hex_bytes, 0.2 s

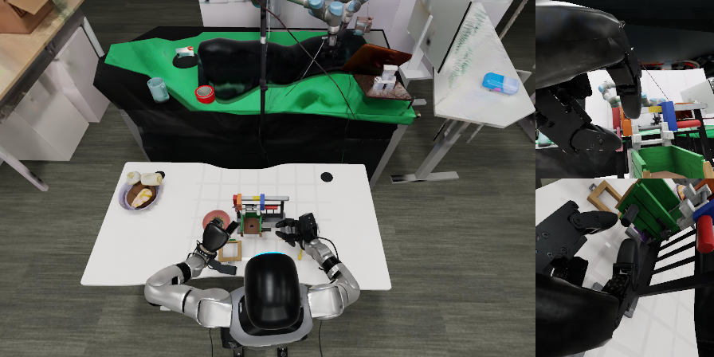R 31 1017 465, -100 -1 2, 1 35 94, 22, tips -8 73 127, 1 104 125, -44 50 62. L -127 947 439, 41 61 68, -64 72 -26, 25, tips -15 -70 126, -14 -105 125, -52 -47 58. Camera 1138, -1 82 57, 100 1 0

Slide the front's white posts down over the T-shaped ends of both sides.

7FB7FD8078078057EEB8D800800800800800800800800800800800800800800800B17800800800800800800800800800
